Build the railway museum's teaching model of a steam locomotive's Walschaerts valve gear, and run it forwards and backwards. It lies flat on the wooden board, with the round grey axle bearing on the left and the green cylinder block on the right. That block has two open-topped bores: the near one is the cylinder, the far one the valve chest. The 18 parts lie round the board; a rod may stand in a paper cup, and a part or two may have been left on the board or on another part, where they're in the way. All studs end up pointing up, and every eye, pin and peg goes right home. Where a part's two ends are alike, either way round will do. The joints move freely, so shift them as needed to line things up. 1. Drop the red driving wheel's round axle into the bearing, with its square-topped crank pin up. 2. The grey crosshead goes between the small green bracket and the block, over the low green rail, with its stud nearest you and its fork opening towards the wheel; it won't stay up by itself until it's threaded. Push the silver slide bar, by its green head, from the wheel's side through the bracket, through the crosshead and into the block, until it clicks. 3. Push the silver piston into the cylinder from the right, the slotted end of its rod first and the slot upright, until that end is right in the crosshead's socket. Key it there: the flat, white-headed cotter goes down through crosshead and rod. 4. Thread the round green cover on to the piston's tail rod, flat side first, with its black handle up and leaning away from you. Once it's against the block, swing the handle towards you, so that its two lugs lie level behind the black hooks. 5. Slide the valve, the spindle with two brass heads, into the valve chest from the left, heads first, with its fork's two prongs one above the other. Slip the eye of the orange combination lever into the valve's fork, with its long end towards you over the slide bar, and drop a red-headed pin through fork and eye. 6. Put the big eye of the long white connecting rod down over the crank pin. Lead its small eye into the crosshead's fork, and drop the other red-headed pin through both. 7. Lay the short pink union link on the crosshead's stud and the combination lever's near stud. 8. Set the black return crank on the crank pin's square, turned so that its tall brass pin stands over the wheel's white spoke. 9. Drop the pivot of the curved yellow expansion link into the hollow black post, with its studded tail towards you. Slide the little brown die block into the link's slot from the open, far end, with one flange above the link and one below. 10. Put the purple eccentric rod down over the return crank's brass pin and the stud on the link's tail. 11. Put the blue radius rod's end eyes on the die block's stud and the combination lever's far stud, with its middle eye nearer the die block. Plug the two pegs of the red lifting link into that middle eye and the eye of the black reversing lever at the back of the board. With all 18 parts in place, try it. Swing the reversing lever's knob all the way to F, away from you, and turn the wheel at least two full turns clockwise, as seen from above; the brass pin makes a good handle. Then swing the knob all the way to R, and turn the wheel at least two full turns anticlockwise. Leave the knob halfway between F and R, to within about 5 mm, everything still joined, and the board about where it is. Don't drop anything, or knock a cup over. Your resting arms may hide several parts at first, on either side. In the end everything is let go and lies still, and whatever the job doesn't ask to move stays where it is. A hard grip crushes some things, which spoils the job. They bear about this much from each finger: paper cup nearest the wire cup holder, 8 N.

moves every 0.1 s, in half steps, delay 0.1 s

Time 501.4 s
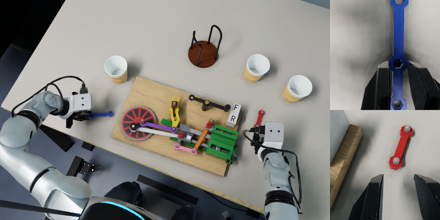C571 R571728308505566575600500494028e556673237 L438738324550587506512500401017e413668285

L500502500500500500483
L500502500500500500483
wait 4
L502482499
L503462501
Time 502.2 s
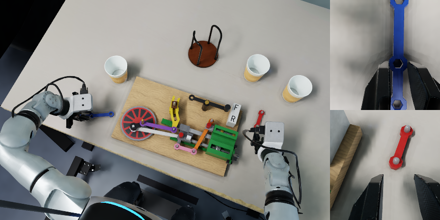C571 R571728308505566575600500494028e556673237 L438737324549587506512500401017e413667285

L528436506498504496490
L551418513497504493490
L572406518496508491490
L583404517492508492490
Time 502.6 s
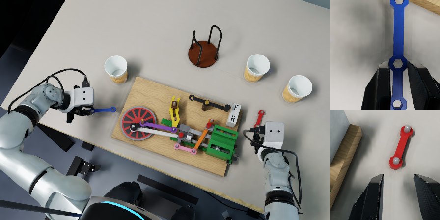C571 R571728308505566575600500494028e556673237 L446723327551586502508498400017e414662286

L583424513493510494490
L578446511495510498490
L575462508495512498490
L549470508499508498490
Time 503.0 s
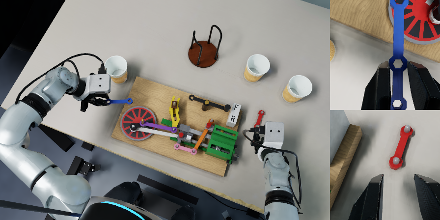C571 R571728308505566575600500494028e556673237 L459715329553585496502494400017e417661289

L551480509499510498490
L565486510499512498490
L583486511499516498490
L551488509500508500490
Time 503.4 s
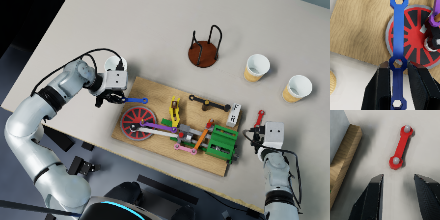C571 R571728308505566575600500494028e556673237 L472713329553584489493492401017e425663295

L551490507501510502490
L564490504503512503490
L585492501503518503490
L552492505503510503490
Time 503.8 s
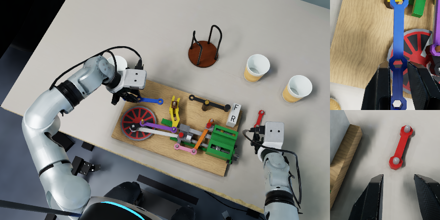C571 R571728308505566575600500494028e556673237 L483713329550585485485491401017e433664300

L553492502503510503490
L563488500504514505490
L582488494507518506490
L553490502506510504490
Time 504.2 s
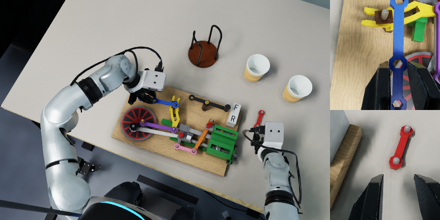C571 R571728308505566575600500494028e556673237 L494714328545587482477492403017e444665302

L551490498507510506490
L564488493509514507490
L577488487509518507490
L550490496509512505490
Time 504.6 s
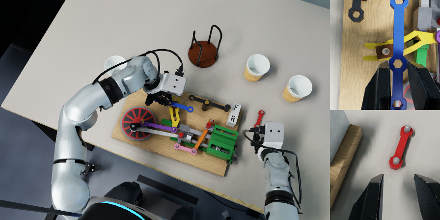C571 R571728308505566575600500494028e556673237 L504714326540590481470493405017e453664303

L540488498509508505490
L539486495511510506490
L541488489511510506490
L531488496510506504490
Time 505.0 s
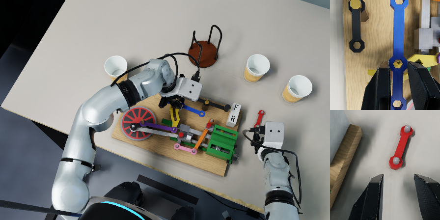C571 R571728308505566575600500494028e556673237 L512714324535592483465496406017e462664301

L527488497508506503490
L525486498508506503490
L521486498507506501490
L519486499507506501490
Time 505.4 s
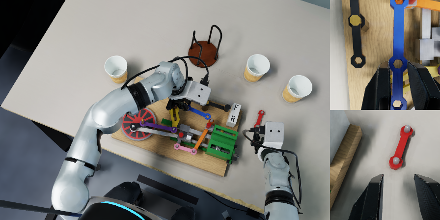C571 R571728308505566575600500494028e556673237 L515714323533593484463497407017e466664300

L521488498507506501490
L523486497507506501490
L515486500507506501490
L510486502504504500490
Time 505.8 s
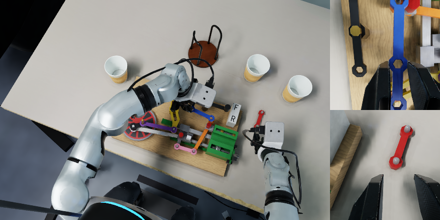C571 R571728308505566575600500494028e556673237 L517714322531594485462498408017e469664299

L505488502
L505488502
L505486502504504498490
L505486502504504498490
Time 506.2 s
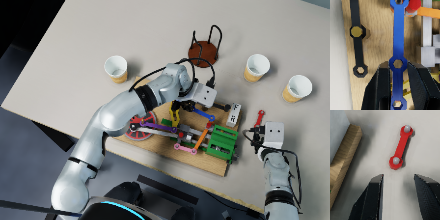C571 R571728308505566575600500494028e556673237 L518713322531594485461498408017e470663299

L504490500
L502496499
hold
hold
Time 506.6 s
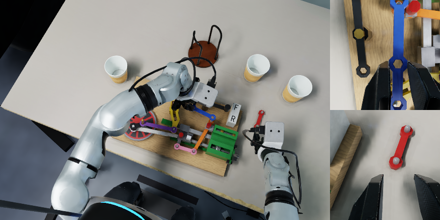C571 R571728308505566575600500494028e556673237 L518713322531594485460499408017e470663299

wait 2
L501504502
L501510502502502499490
L501514502
L500512500
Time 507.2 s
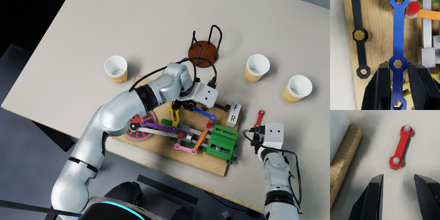C571 R571728308505566575600500494028e556673237 L518713323532594486459500409017e470663299

L499508498
L499506498
L499506498
L499506498
L499506498
L499506498
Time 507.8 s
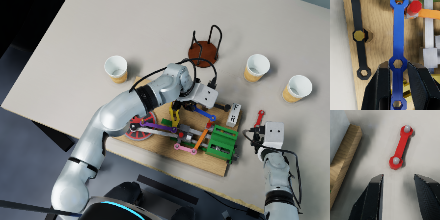C571 R571728308505566575600500494028e556673237 L518714323532594486459500409017e470663299

hold
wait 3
L499504498501502502490
L499506498
L499508498
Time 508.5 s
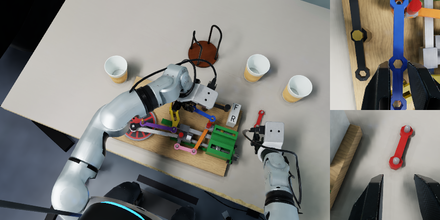C571 R571728308505566575600500494028e556673237 L518715322531594486459500409017e470664298

L500506500
L500510500
L500514500
L501512502
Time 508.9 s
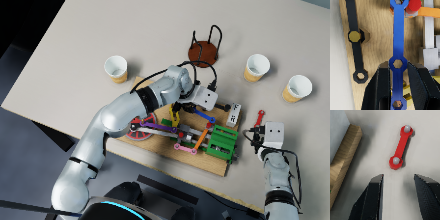C571 R571728308505566575600500494028e556673237 L518717322531594486458500409017e470665298

L501510502
L499504503
hold
hold
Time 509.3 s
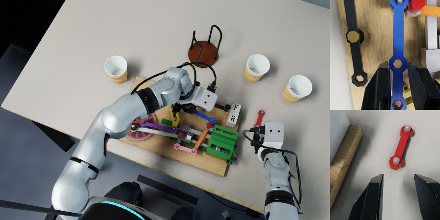C571 R571728308505566575600500494028e556673237 L518718322531594486458500409017e471666298

hold
L493500503498500501490
L487500505
L489500505
L489500505
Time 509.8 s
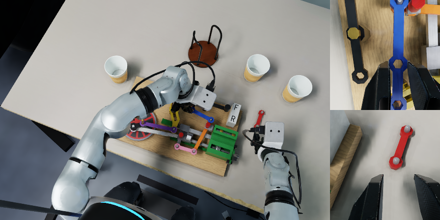C571 R571728308505566575600500494028e556673237 L517718323531594486459500409017e470666299

L487500505500502500490
L489500505
L487500505
L487500505500502500490
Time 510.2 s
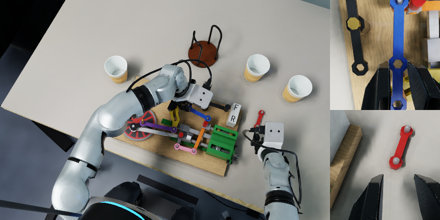C571 R571728308505566575600500494028e556673237 L515718324531594485458500409017e468666299

L488500503
L494500500
hold
hold
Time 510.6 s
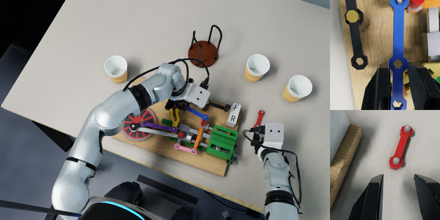C571 R571728308505566575600500494028e556673237 L514718324531594485457500410017e467666300

hold
hold
L502502499498500496490
L502504499498500494490
L503504497495500493490
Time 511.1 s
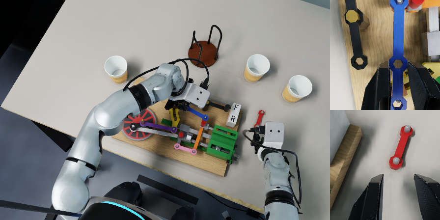C571 R571728308505566575600500494028e556673237 L514718325532594485457500410017e466666300

L501504497495500493490
L501508497493500488490
L503510497491500484490
L503512497490500482490
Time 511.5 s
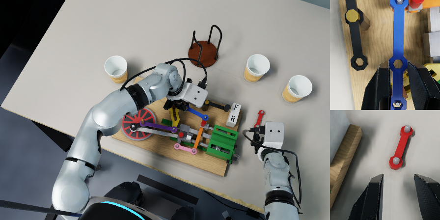C571 R571728308505566575600500494028e556673237 L513720325538591482457500410017e464668301

L503512497490500482490
L505508496491500484490
L506506498494500490490
L506502498495500493490
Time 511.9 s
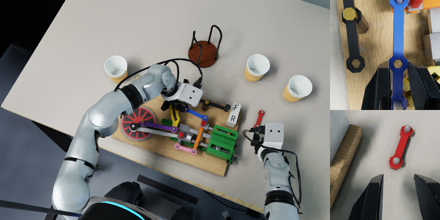C571 R571728308505566575600500494028e556673237 L513721325543588479456500410017e462670301

L500500500500500500490
L500500500
hold
hold
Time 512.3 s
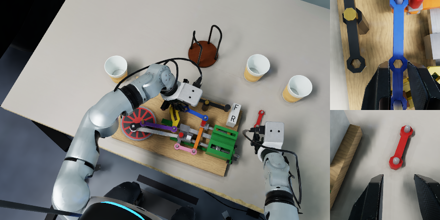C571 R571728308505566575600500494028e556673237 L513721325544587479456500410017e462670301

hold
L504500494497494497490
L506500489496490495490
L506500489496490495490
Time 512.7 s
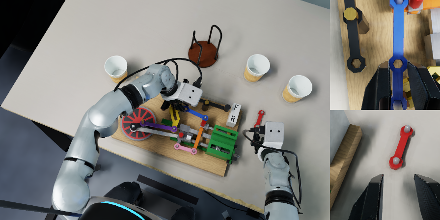C571 R571728308505566575600500494028e556673237 L514721325544587480458500409017e461670301

L505500485496486495490
L506500482497480497490
L506502482497484497490
L505502487495492498490
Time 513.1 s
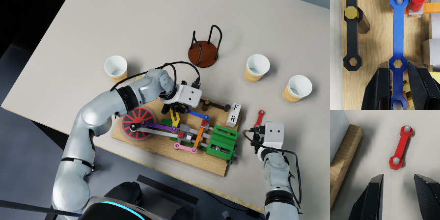C571 R571728308505566575600500494028e556673237 L514721323547587485467501406017e458670302

L505500491
L504500494
L504500494
L506500493
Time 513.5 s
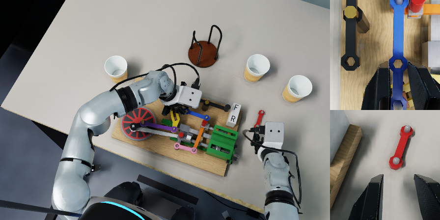C571 R571728308505566575600500494028e556673237 L514721323547587484468500405017e457670302

L504500494
L502500495
L502500495
hold
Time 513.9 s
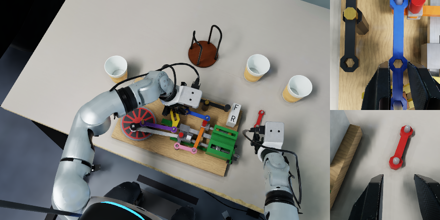C571 R571728308505566575600500494028e556673237 L514721323548586484469500405017e457670302

hold
hold
hold
hold
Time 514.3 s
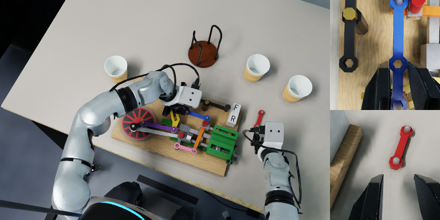C571 R571728308505566575600500494028e556674238 L514721322548586484469500405017e457670302

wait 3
R502514514500500500493 L501500502
R503530529500500500493 L501498502
R509532533 L501498502499500498516
R516528528 L501498502500500500516
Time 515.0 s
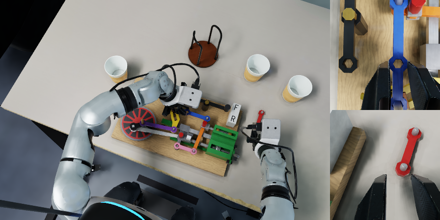C571 R569732313503566575600502495022e554677242 L514721322548586483468499405019e457670302

R517520519 L493486505500500500512
R512514514 L485468515
R511506506499500498494 L470452521508494499500
R507502501499500498494 L459440521511494500500
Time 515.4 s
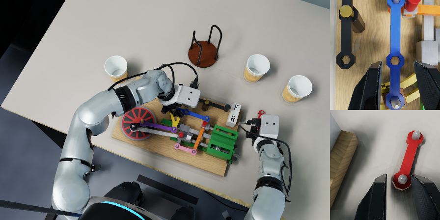C571 R571735316504566575600501494019e551680247 L511719322548586482468498405031e453668302

R504500500499500498481 L434444528527484502500
R500500500499498498484 L415452531541476505500
R500500500499498498494 L403458532551470507500
R500500500499498498495 L401462528552472511500
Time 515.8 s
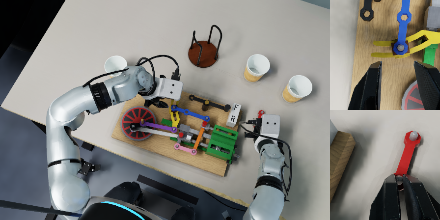C571 R571735316504566575600501494007e551680248 L493710329545589511484520403031e437662300

R500500500499500498495 L396460532554470510500
L394458537554468510500
L392458538556468509500
L393456540556468509500
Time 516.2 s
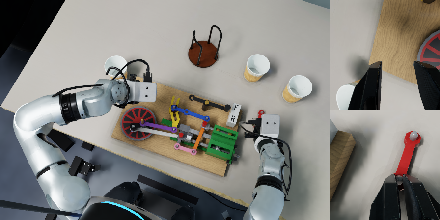C571 R571735316504566575600501494007e551680248 L473704335533583545500548412031e423658293

L391454541556468509500
L391452541556468509500
L432464528539480505500
L474476515520492502500
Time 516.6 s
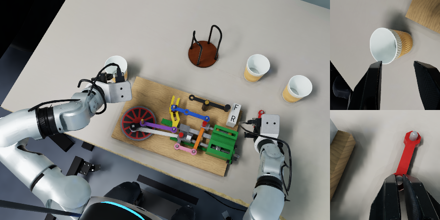C571 R571735316504566575600500494007e551680248 L457699340519570568510568427031e416656287

L498484510511498500500
L493490509507498501500
L493488509507498501500
L493490509506498500500
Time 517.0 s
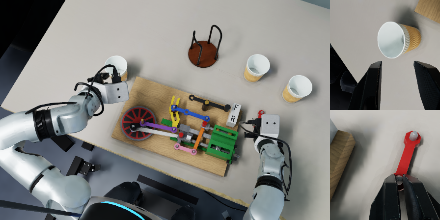C571 R571735316504566575600500494007e551680248 L458699340520569570509570429031e415655286

L495492509
L497494508
L495496504
hold
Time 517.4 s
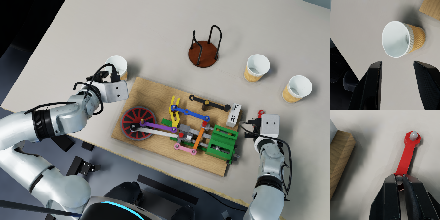C571 R571735316504566575600500494007e551680248 L457697341520567572510571431031e415656286

Le499508503
Le499510503
L503496501
L505492502
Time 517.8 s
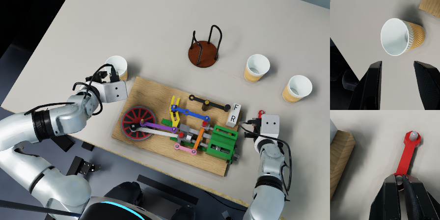C571 R571735316504566575600500494007e551680248 L457697341520567572510572431031e415656286

hold
L497504499
L499504498
hold
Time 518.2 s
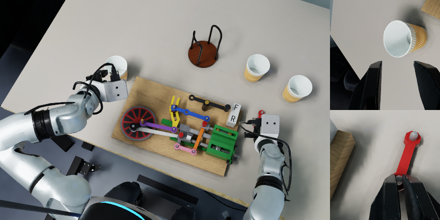C571 R571735316504566575600500494007e551680248 L457697341520567572510571431031e415656286

hold
hold
R500480500
R497458499
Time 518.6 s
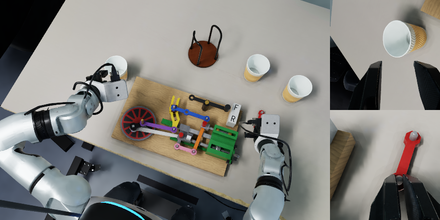C571 R571734316504567575600500494007e552678246 L457697341520567572510571431031e415656286

R481422497505496511494
R461400495509494522494
R448382494512492530494
R439376493514490533494
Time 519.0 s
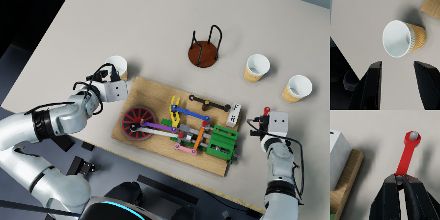C571 R569715313498563578599509495007e556669239 L457697341520567572510571431031e414657286

R429376491516488539494 L528500480516516496500
R423378487518488544494 L558502457531534491500
R411410483522484554494 L581500438540548486500
R404438482526482558494e503512455 L586494436545552483500
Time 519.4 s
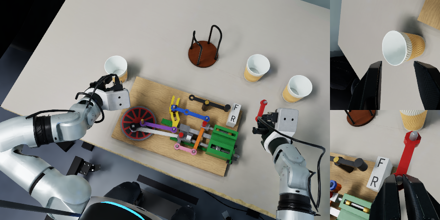C571 R559698310482554582595530501007e557664232 L464698336533555576503580440031e414658285

R401464481530484561494e503530455 L585496434545552483500
R404460483534484562494 L585496432547552483500
R408454486540486559494 L584496431545550483500
R411456485539486557494 L579498430546550485500
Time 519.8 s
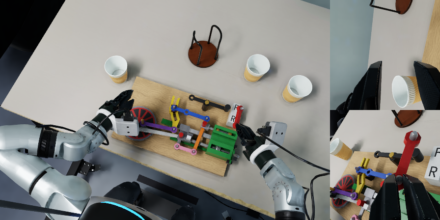C571 R540699304456529585573566515007e557672223 L481697324564525572498595468031e414666286

R417446487543488556494 L579498428546550485500
R422452485540488555494 L575502430547550487500
R422468478536488556494 L575506425545550488500
R422482474534488555494e456592482 L573508426546550490500
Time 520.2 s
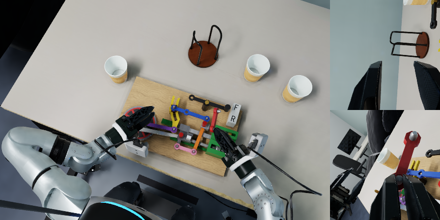C571 R525695301446494584544583534007e552687219 L496696312584499554503600497031e419676289

R421500472532488556494e439602484 L573506426545550488500
R424512469530488552494 L571508427545550488500
R457508479519494531494 L546510448528534495500
R479506487508498514494 L517510473513516499500
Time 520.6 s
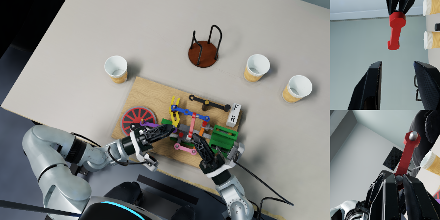C571 R514696298447467578519585549007e545698218 L507696302594484530511598518031e424682291

R494500492 L500506489e495504493
R495500493 L501504491
R495500493 L501500493
R495500493 L502498495
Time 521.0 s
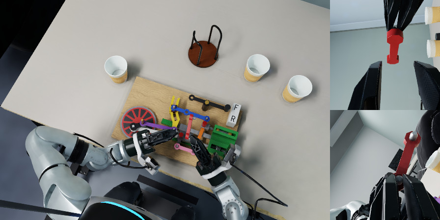C571 R514697297447467578519585549007e544700218 L507697302594483529512597519031e425683291

R494498496 L501500493
R495496498 L500504494
L498504496
hold
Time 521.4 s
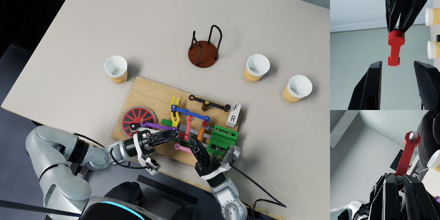C571 R513696297447466578517585549007e543700217 L507697301594483528512598518031e425683291

hold
hold
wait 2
L516494506498500501490
L527490513496500502490
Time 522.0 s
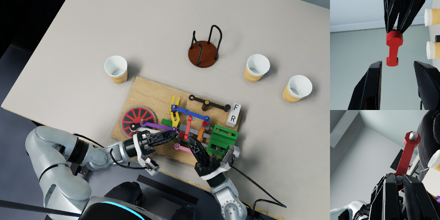C571 R513696297447466578517585549007e543700217 L508697301595484528511598517025e426683291

L534488518496498500495
L520492518
L517494515
L517492515
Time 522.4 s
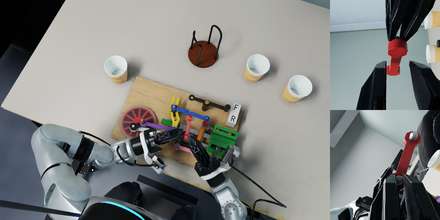C571 R513696297447466578517585549007e543700217 L512696302595485528511598515022e429684293

L519490514
L519492514
L514492512
L514492512
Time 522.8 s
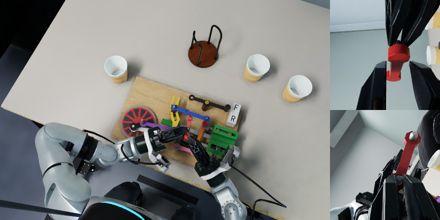C571 R513696297447466578517585549007e543700217 L515695303595485528511598515022e431684293

L514492514
L514492514
L509492511502498499494
L506492508502498499494
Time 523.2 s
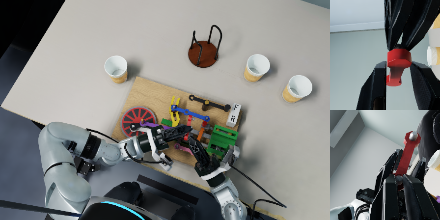C571 R513696297447466578517585549007e543700217 L516695304595485528510598516020e432685294

L503492507
L502492506
L502492506
L502492506
